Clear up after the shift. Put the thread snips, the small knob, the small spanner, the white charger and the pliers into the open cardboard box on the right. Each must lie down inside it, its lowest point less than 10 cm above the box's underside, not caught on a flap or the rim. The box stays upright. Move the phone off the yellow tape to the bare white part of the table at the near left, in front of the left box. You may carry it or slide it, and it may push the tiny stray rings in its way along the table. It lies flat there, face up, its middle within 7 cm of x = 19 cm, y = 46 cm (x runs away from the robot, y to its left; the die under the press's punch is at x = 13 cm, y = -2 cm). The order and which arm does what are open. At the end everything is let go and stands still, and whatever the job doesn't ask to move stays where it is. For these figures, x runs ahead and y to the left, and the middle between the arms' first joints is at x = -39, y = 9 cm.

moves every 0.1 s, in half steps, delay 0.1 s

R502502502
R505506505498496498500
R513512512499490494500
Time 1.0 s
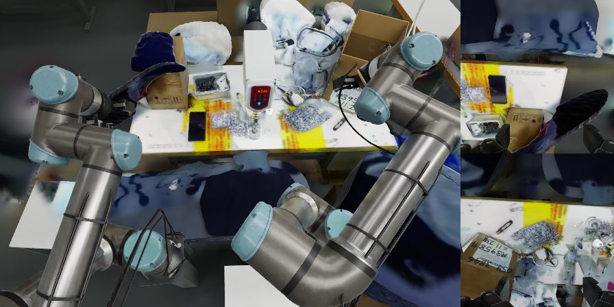C561 R592665403494587548400498492088 L411668384496589545400500492088

R522522521497482490500
R531532530496474485500
R538542539494466481500
R547554546493460477500
R552564553491452475500
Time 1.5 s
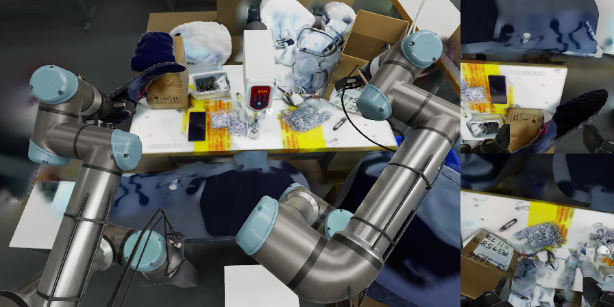C561 R596669407495589546402503482088 L411668384496589545400500492088

R557576559491446471500
R561586564490438469500
R564596568488432468500
R566608570488428466500
R566618572486422466500
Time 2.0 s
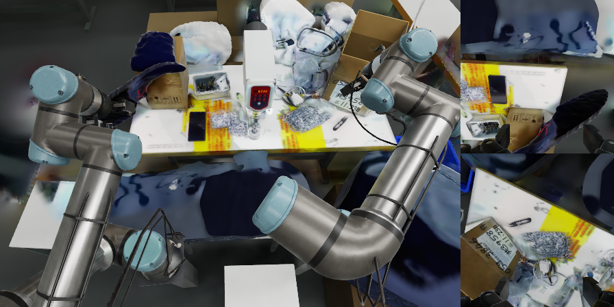C561 R605680416496591540412516454088 L411668384496589545400500492088

R564628572486418466500
R562636570484416466500
R558646567484412466500
R555652565484410466500
R549658560484408468500
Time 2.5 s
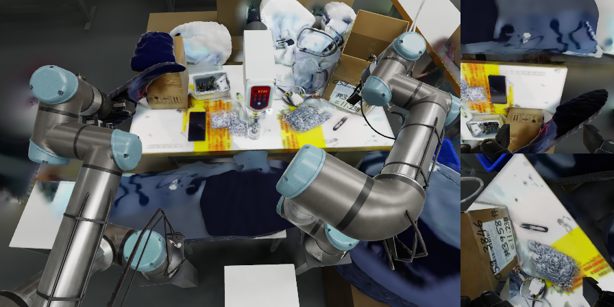C561 R615699426497595531443524421088 L411668384496589545400500492088

R546662556481408470500
R540664551481408470500
R535666546481408472500
R530666540481408474500
R524662533481410478500
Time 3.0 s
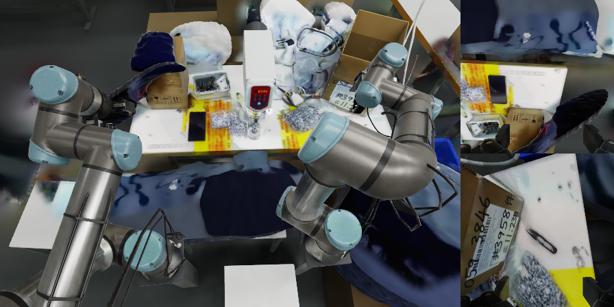C561 R622723435500598522491522403088 L411668384496589545400500492088

R519658526482414480500
R514652520482418482500
R510644515484422484500
R507636509484428486500
R505624507485434488500
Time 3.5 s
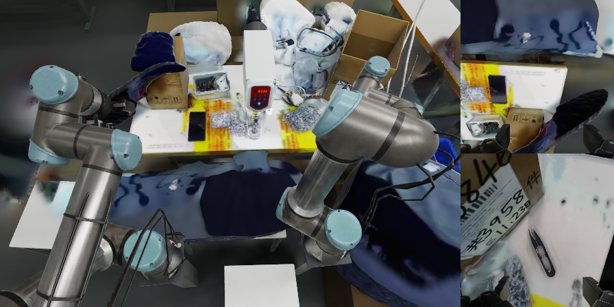C561 R625746439503599513536511407088 L411668384496589545400500492088

R502612502485440488500
R502598500487448490500
R500582498489456493500
R498566498491464495500
R498548498494474497500
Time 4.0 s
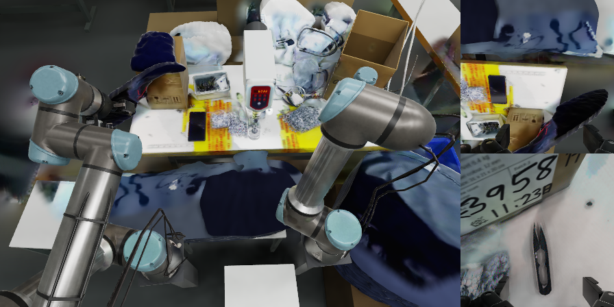C561 R625762440506600507562502422088 L411668384496589545400500492088

R498530498496484498500
R498518500498490498500
R500510500
R500506500
hold
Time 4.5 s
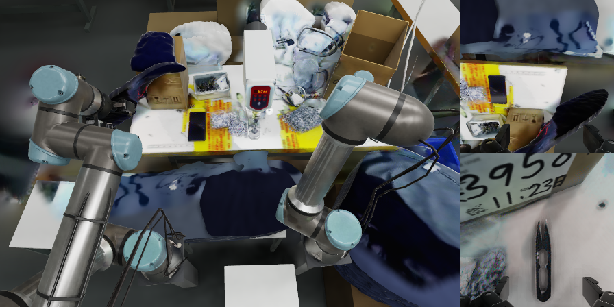C561 R625767439506600506569500427088 L411668384496589545400500492088

hold
hold
hold
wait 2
R500500500500502500460
R500502500500502500460
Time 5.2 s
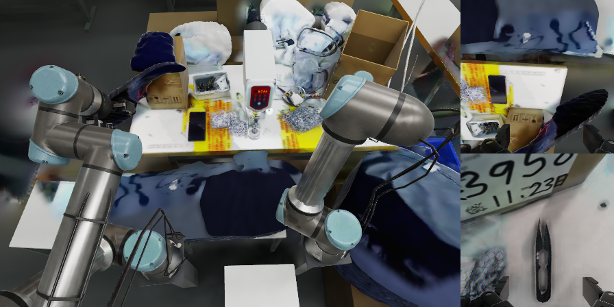C561 R625767439507600506569500428088 L411668384496589545400500492088

R500504500500502500460
R500506500
R500508500500500500464
R500508500500500500479
R500508500500500500489
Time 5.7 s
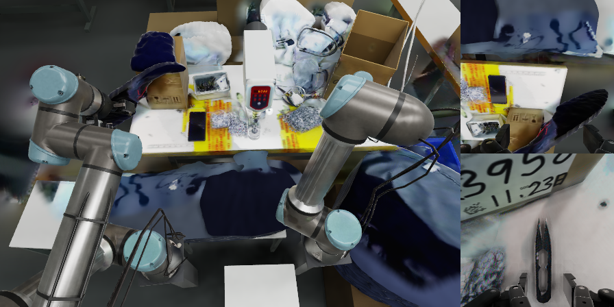C561 R625768439507600506569500427047 L411668384496589545400500492088

R500508500500500500489
R500508500
R500508500
R500508500
R500508500
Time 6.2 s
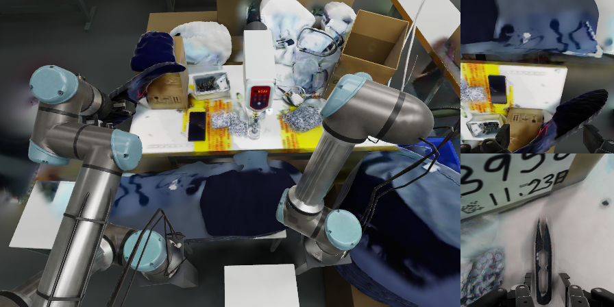C561 R625769439507600506569500427036 L411668384496589545400500492088

R500508502
R500508502
R500508502
R500508500
R500508500
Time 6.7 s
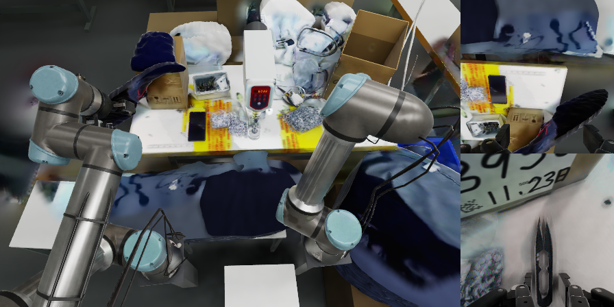C561 R625770440507600506569500427036 L411668384496589545400500492088

R500508500
R500508500
R500508500
R500508500
R500500500
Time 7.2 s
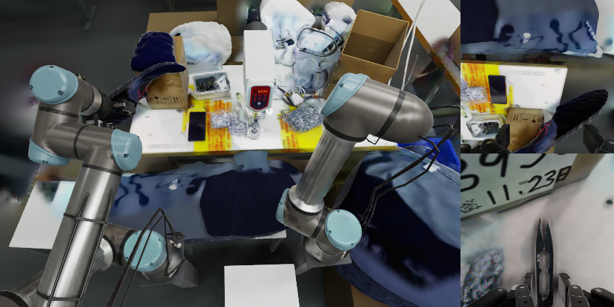C561 R625771440507600506569500427036 L411668384496589545400500492088

hold
R500498500
R500496498
R500494498
R500494498
R500494500
R500494500
R500496500
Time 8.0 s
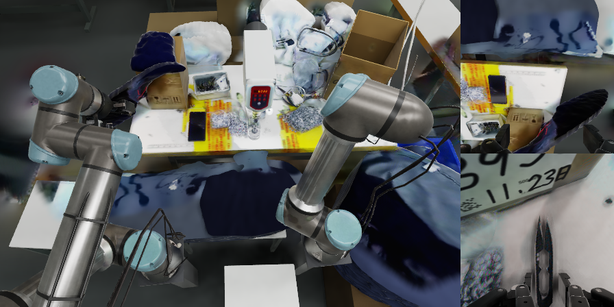C561 R625771439507600506569500427036 L411668384496589545400500492088

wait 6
R500502500
R500504500
R500504500
R500504500
R500504500500500500464
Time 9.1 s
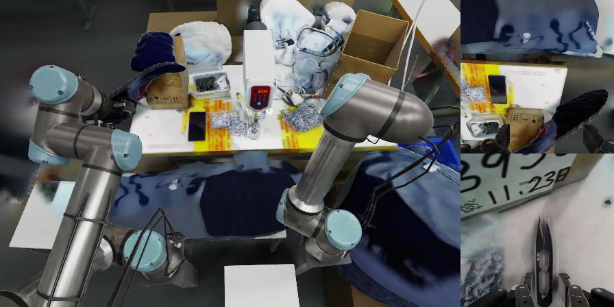C561 R625770440507600506569500427036 L411668384496589545400500492088

R502504500500500500464
R502502500500500500464
hold
R502500502500500500477
R502500502500500500477
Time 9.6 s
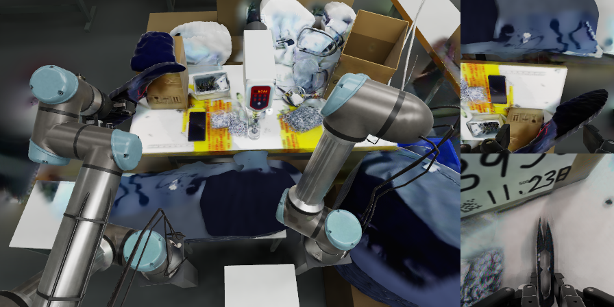C561 R625771440507600506569500427023 L411668384496589545400500492088

R500494500500500500477
R500488500
R500478500
R500468500
R500436498
R498408496502500498490
R497372488505500495490
R496346479505500491490
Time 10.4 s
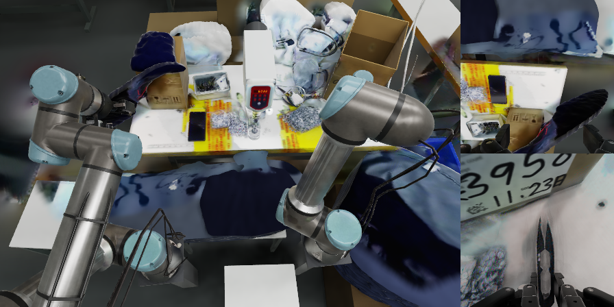C561 R625765439507600506569500427023 L411668384496589545400500492088

R497328471508500487490
R496320465510500485490
R495360471507500489490
R496358469508500487490
R496354467508500487490
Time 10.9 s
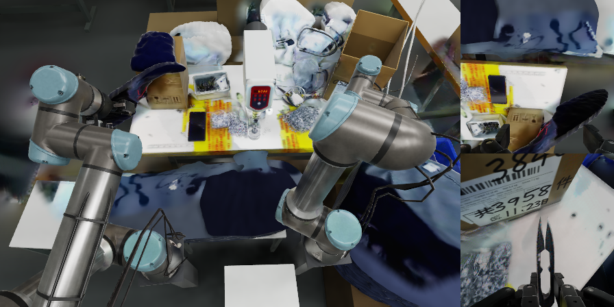C561 R624742435513599509569498428023 L411668384496589545400500492088

R496338465510498485490
R496324463510498483490
R497360471508498487490
R505358491508500487490
R511354507507500489490
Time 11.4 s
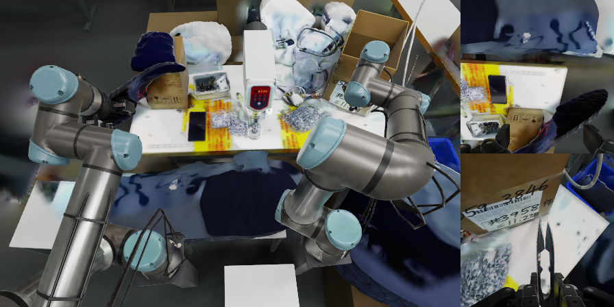C561 R624719430520597513569496428023 L411668384496589545400500492088

R527356545507500491490
R539356575505500493490
R550366603
R556378621
R561386632
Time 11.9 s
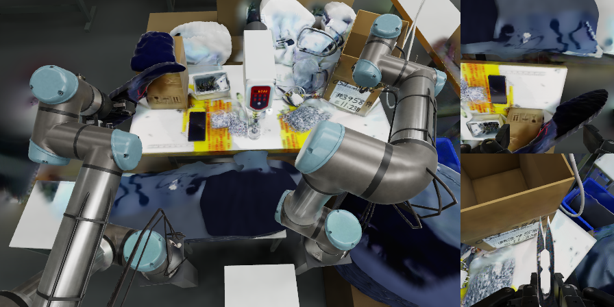C561 R629699438524596516569495428023 L411668384496589545400500492088

R546414602
R548416604
R548418606
R553414615
R548420606
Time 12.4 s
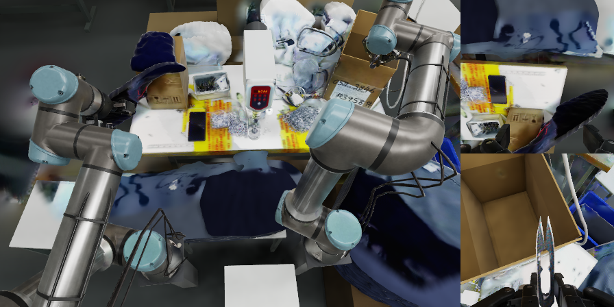C561 R637685455524596516569495428023 L411668384496589545400500492088

R543430594
R528450566
R517466540
R509480523
R503488510
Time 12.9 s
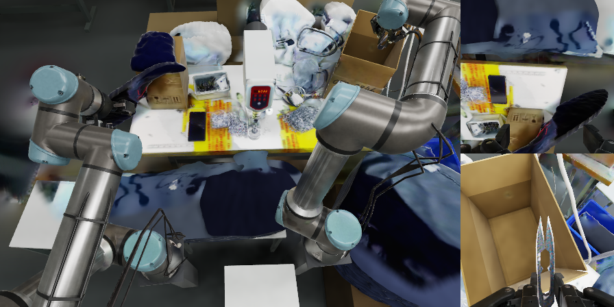C561 R643676468525596516569495428023 L411668384496589545400500492088

R502492504
R500496502
hold
hold
hold
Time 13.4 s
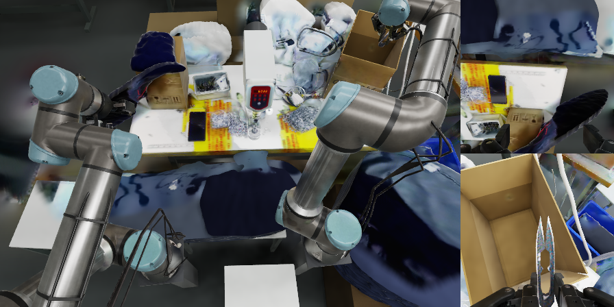C561 R643675469525596516569495428023 L411668384496589545400500492088

hold
R502518504498500502490
R510564519487498507490
R522632539474496515490
R531712558461492524490
R537782565448490530490
R530738552457492525490
R525772543452490531490
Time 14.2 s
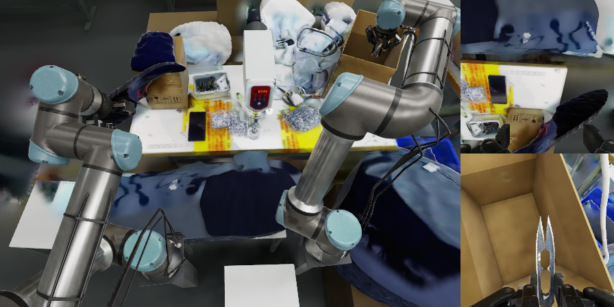C561 R646697475516599503571490431023 L411668384496589545400500492088

R517700526465494522490
R512734518461492526490
R507750507458492529490
R506704503465494522490
R502698496467494522490
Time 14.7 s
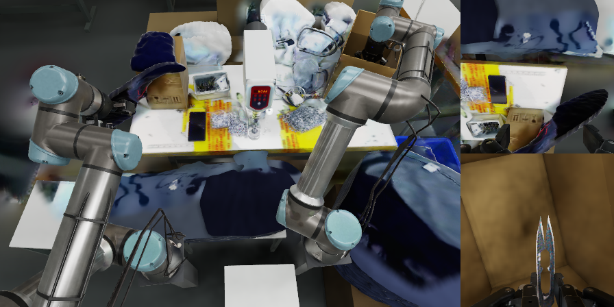C561 R649733479503598481576486436023 L411668384496589545400500492088

R499656494474496517490
R499610494482498514490
R498568496489498509490
R500538498493500505490
R502518498
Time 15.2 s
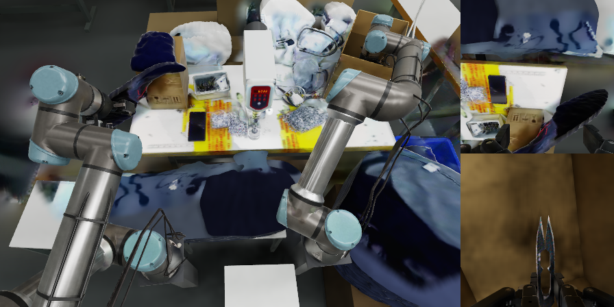C561 R648754479495595469578484440023 L411668384496589545400500492088

R502508500
R502504500
hold
hold
hold
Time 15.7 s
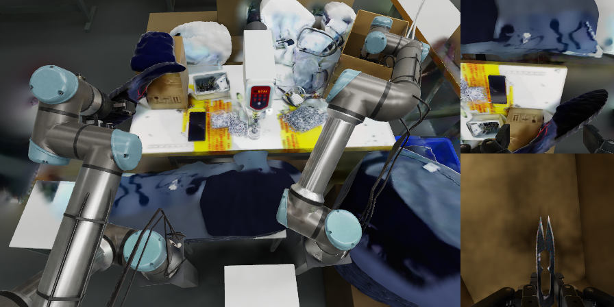C561 R649756479494595468578484440023 L411668384496589545400500492088

hold
hold
R500500500500500500532
R500500500500500500532
R500500500500500500532
R502500502500500500532
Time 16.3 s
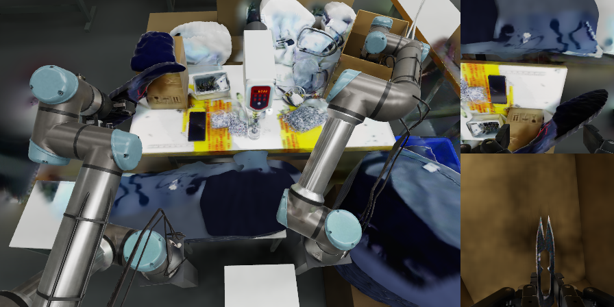C561 R649756479494595468578484440027 L411668384496589545400500492088

R500476502507504495522
R500454504511510489507
R499416508520518480500
R499384510527524473500
R496356514532528468500
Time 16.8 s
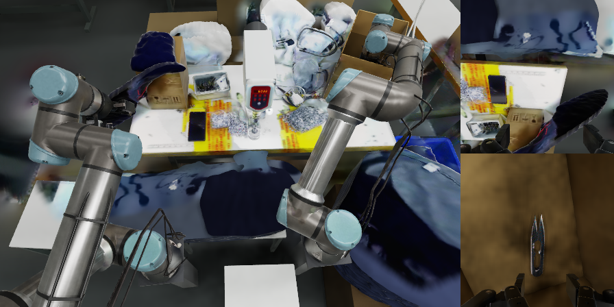C561 R649751479497596472575484436054 L411668384496589545400500492088

R492336515534528466500
R486324518532528468500
R480318520530526469500
R482360516523518479500
R474360515518514484500
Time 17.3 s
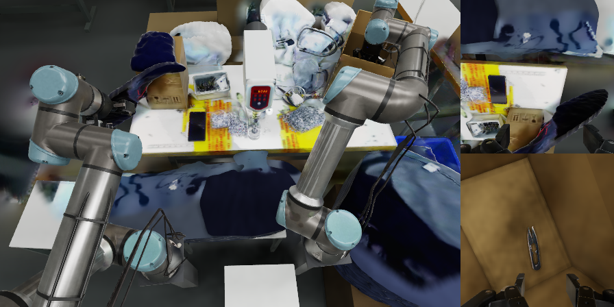C561 R648728482510599488563484424054 L411668384496589545400500492088

R468358516514512488500
R449348506516512486500
R432340496518516482500
R413348472523520477500
R399358452528524471500
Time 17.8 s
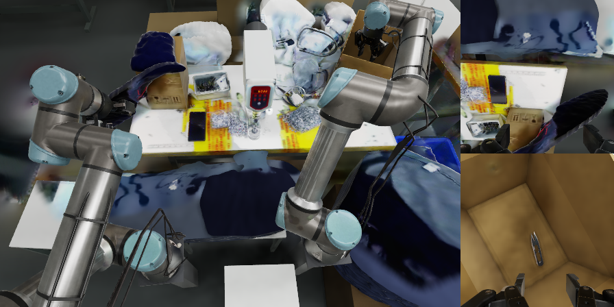C561 R642706484518598495555486418054 L411668384496589545400500492088

R389372432532528468500
R412408441525522475500
R409414435527524473500
R406416428529524473500
R395410419532528470500
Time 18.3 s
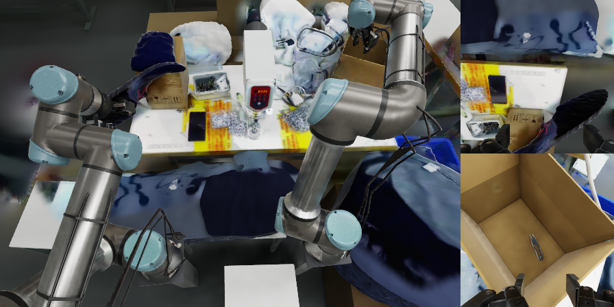C561 R628688476532594506543491410054 L411668384496589545400500492088

R386402412536530466500
R380398407536532464500
R408422429529524473500
R408422427530524471500
R406418426530524471500
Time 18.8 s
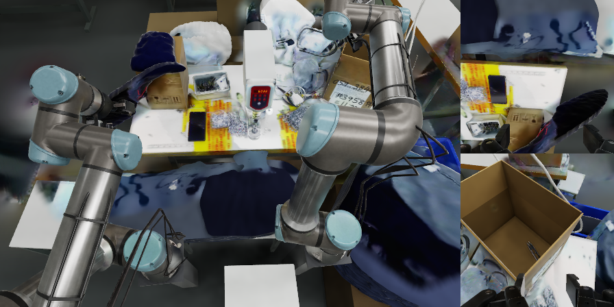C561 R611675463549586515528500404054 L411668384496589545400500492088

R399412422532526470500
R391406417534528468500
R401416422532526470500
R413426431527522473500
R439448451520516482500
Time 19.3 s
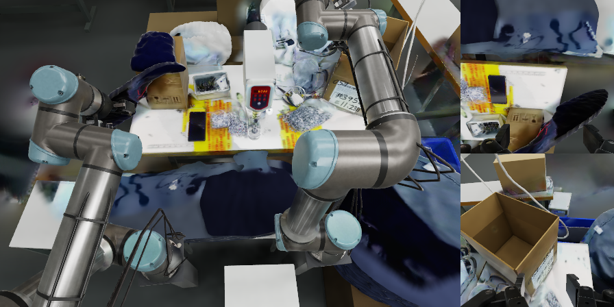C561 R597662452564574520516512402054 L411668384496589545400500492088

R462466467514510488500
R478482481507506493500
R489490489
R495496493
R498498496
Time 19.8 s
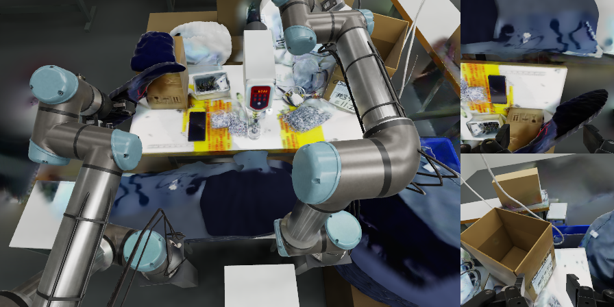C561 R591657448570568521512518402054 L411668384496589545400500492088

hold
hold
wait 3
R499514506502502504500
R497548522504508515500
R495602546509518527500
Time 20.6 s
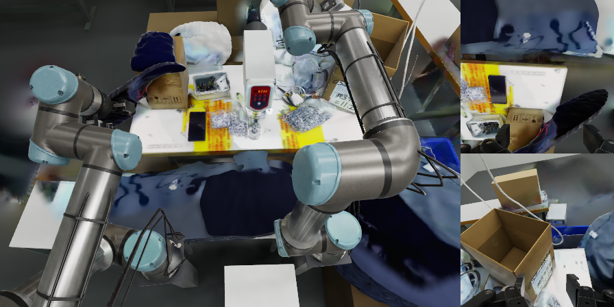C561 R590657447570568521511519402054 L411668384496589545400500492088

R492666571513530544500
R489728591517544560500
R491692577514538552500
R488728585515550562500
R483756589516560570500
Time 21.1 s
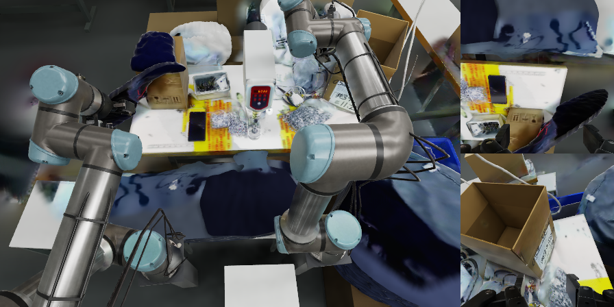C561 R589680457556581516491525404054 L411668384496589545400500492088

R486710571511550558500
R483740575512562568500
R479756574509572574500
R483706558507560559500
R481720558506568567500
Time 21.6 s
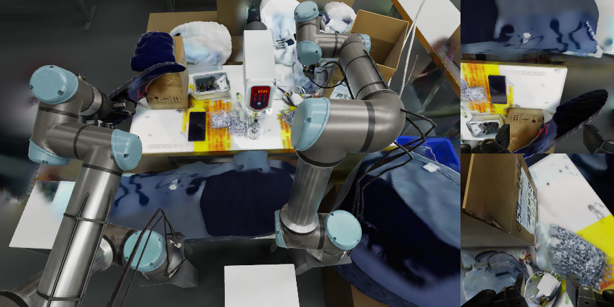C561 R587716469529595509455522414054 L411668384496589545400500492088

R479718556504572569500
R480720552501578573500
R480704548500576570500
R483672538499568562500
R487626527499552546500
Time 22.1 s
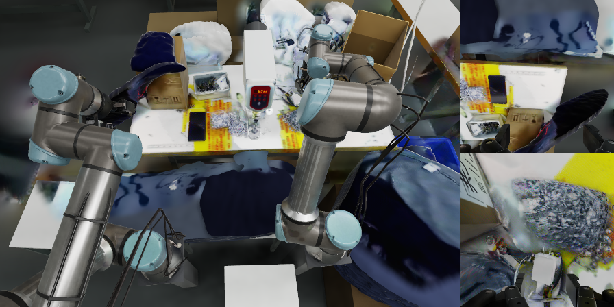C561 R584748477496600507422501438054 L411668384496589545400500492088

R492582517498534530500
R495548509498520518500
R497526506499510510500
R500514502500504504500
R500508502
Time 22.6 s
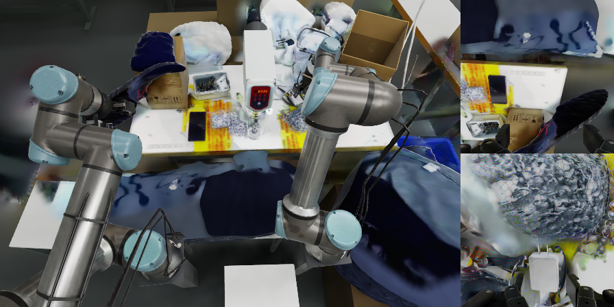C561 R582760479482598508413487452054 L411668384496589545400500492088

R502504500
hold
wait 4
R496506504500502502500
R489512505498504504500
R489524505
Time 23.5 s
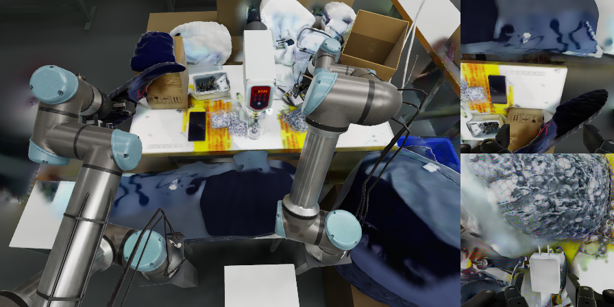C561 R582761479481598508413487453054 L411668384496589545400500492088

R490532503
R490538503
R492530501
R494524499
R494516499
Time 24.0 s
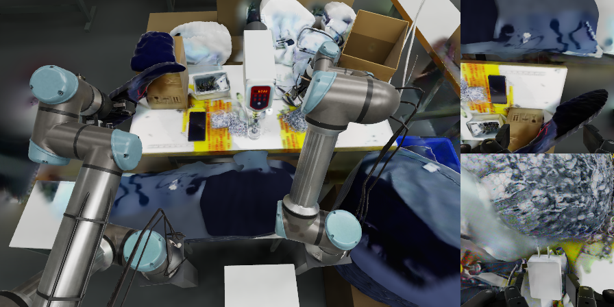C561 R581766480480598507412485455054 L411668384496589545400500492088

R496510500
R496506500
R498502500500500500460
R498502500500500500460
R498500500500500500460
